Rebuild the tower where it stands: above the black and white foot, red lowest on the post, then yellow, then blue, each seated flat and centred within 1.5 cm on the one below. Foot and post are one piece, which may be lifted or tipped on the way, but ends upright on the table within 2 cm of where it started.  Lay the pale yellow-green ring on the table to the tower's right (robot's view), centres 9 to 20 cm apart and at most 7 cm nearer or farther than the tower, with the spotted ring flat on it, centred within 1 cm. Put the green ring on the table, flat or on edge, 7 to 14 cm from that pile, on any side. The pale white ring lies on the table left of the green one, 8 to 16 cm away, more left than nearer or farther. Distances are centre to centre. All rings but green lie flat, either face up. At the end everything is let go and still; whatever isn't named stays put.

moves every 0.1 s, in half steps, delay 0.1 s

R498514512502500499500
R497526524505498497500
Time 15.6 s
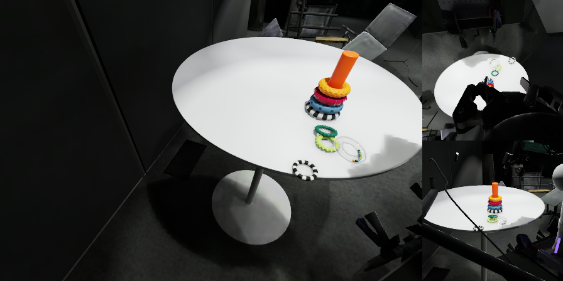C547 R609534324477597510406481472088e671443211

R494548546511498497500
R492564560514496496500
R494560555512494495500
R493564556512492493500
R491566562514492494500
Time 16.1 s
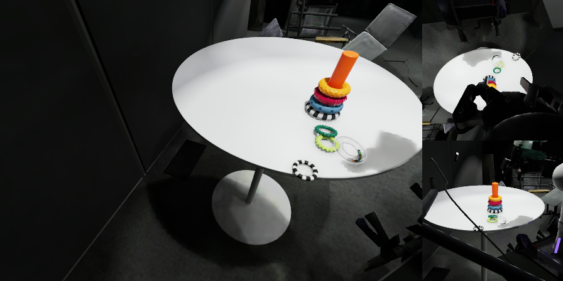C547 R608542331478596516406483471088e668439218

R489570570516492495500
R492556552512492493500
R492560554511492493500
R490560560512492493500
R489564572516492495500
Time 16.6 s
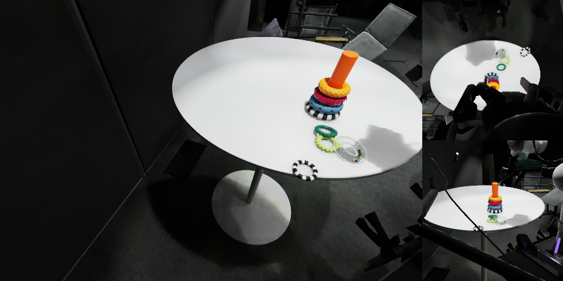C547 R607553341480595523406487468088e661435232

R489552557512492495500
R490556562512492493500
R487558569512492493500
R486564579514492494500
R488552565512494495500
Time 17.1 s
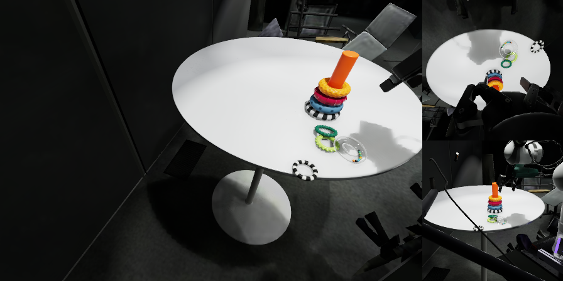C547 R606563349482594530406493466088e653433247

R487558569512494495500
R486558573512494495500
R485556575514494496500
R488548565512494495500
R486542560509496497500
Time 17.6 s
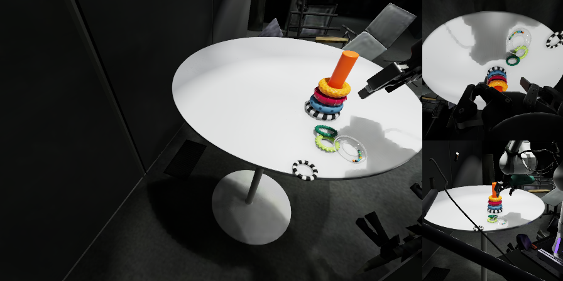C547 R604573359483592536407497463088e645435263

R485534556505496497500
R488526553
R491518550
R494514546
R495510536
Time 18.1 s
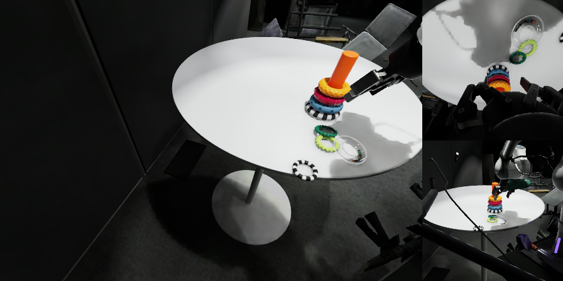C547 R602580365484591537408499462088e639439273

R494508534
R494508532
R493506531
R492508533
R496504528
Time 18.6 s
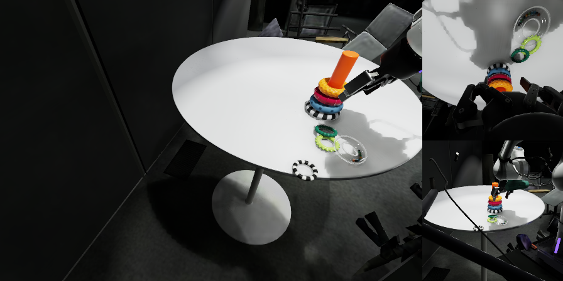C547 R601581368484592537408499462088e638441277

R497502524
R500500521
R501498517
R501498517
R502496515
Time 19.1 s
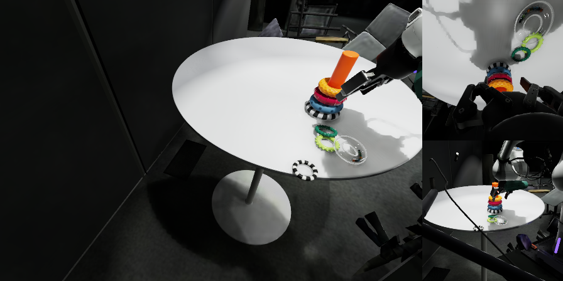C547 R600582370484592537408499462088e637442278

R502496515
R502496515
R502496515
R502496515
R500498515
R499500510
R498502506
hold
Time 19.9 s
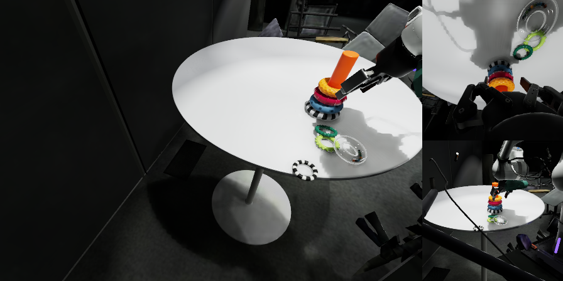C547 R601582372484591538408500461088e637442279

hold
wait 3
R499514504
R498530508
R497546511
R496554513
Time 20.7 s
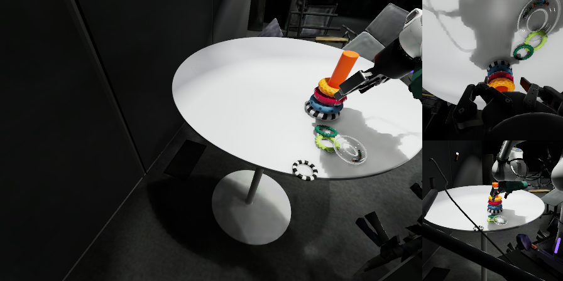C547 R600584372484591538408500461088e637443281

R496550513
R493542515
R493534517
R493522517
R490514518
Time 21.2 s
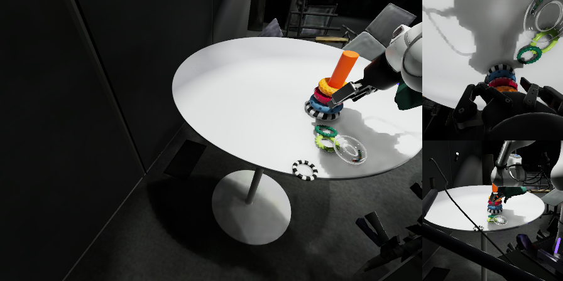C547 R600592374484591538408500462088e635448288

R490508518
R491504516
R493502517
R493502517
R494502513
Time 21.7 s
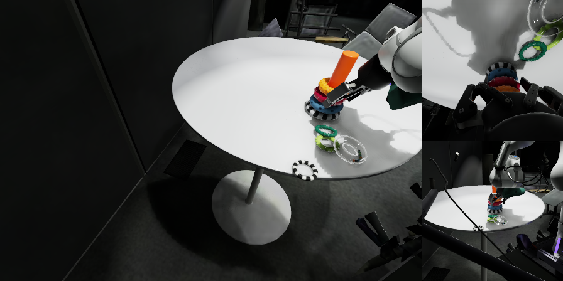C547 R598593377483591539408499462088e635450291

R498502508
R499504504
hold
hold
hold
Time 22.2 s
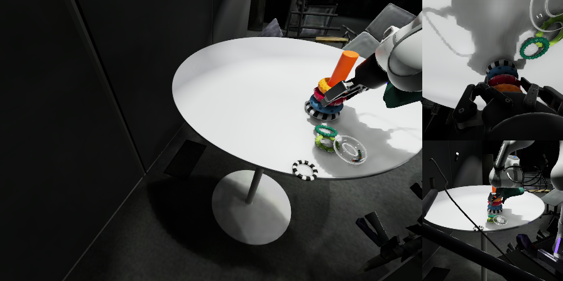C547 R598593378483590539408499462088e634450292

hold
hold
hold
hold
hold
hold
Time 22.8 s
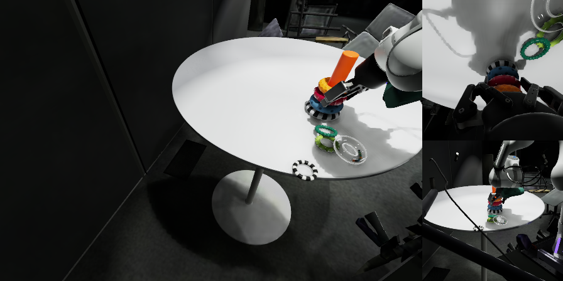C547 R598593379484591538408500461088e634451292

hold
hold
R501498498502500501484
R501498498502502501484
R501498498502502501486
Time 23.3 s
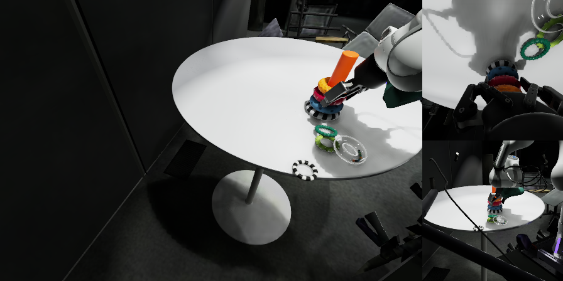C547 R598593378484591538408500460086e634450292

R501498498502502501486
R501498498502502501486
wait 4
R505482491
R509468484
R509438484
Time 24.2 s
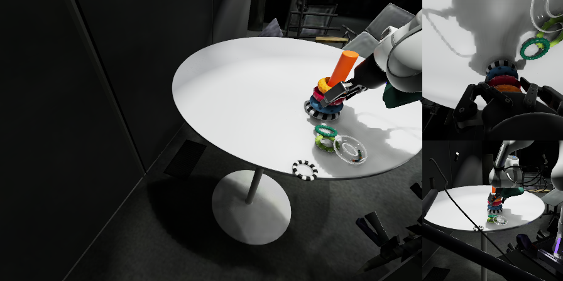C547 R598593378484591539408500461086e633450291

R507410485
R505376485
R501354482
R500340479
R501336477495500503490
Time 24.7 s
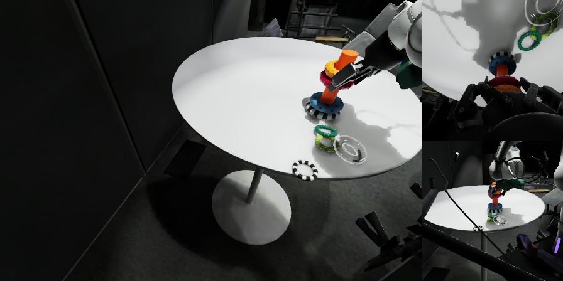C547 R598578380485590541408502461086e635443280

R506352475495500503490
R509368476493500502490
R509398478495500503490
R508418481
R505436485
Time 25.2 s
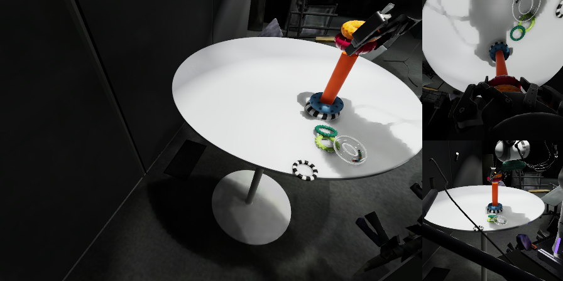C547 R597553379483590541408500461086e646435264

R505444489
R527460494496506499490
R551470499497512497490
R579486501497518497490
R598500501497524497490
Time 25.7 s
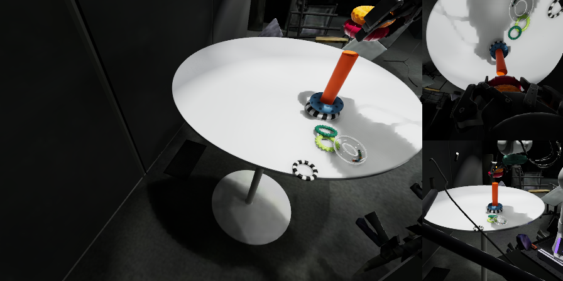C547 R600546378484590541407499464086e651434259

R597506496497524497490
R592524493496522499490
R585536490498520499490
R582548492500518500490
R562540494502514501490
